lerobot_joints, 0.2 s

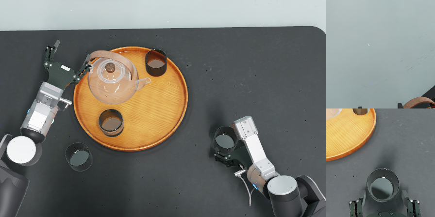R joints -7 40 -18 -116 39 46 -9, 427 -171 54, 65 28 -71, 41 -91 0, 70. L joints -12 38 21 -90 -17 -5 -1, 602 231 228, 95 -32 3, -28 -88 -38, 70. Camera 91 5 1083, 39 0 -92, 1 -100 0
{"right_j1.pos": -6.6, "right_j2.pos": 39.6, "right_j3.pos": -18.3, "right_j4.pos": -116.0, "right_j5.pos": 39.5, "right_j6.pos": 46.5, "right_j7.pos": -8.8, "right_grip.pos": 100, "left_j1.pos": -12.0, "left_j2.pos": 38.4, "left_j3.pos": 21.5, "left_j4.pos": -90.3, "left_j5.pos": -16.7, "left_j6.pos": -5.0, "left_j7.pos": -0.7, "left_grip.pos": 100}

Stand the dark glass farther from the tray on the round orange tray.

{"right_j1.pos": -2.1, "right_j2.pos": 37.5, "right_j3.pos": -21.1, "right_j4.pos": -111.8, "right_j5.pos": 38.3, "right_j6.pos": 46.2, "right_j7.pos": -8.1, "right_grip.pos": 100, "left_j1.pos": -12.0, "left_j2.pos": 38.4, "left_j3.pos": 21.5, "left_j4.pos": -90.3, "left_j5.pos": -16.7, "left_j6.pos": -5.0, "left_j7.pos": -0.7, "left_grip.pos": 100}
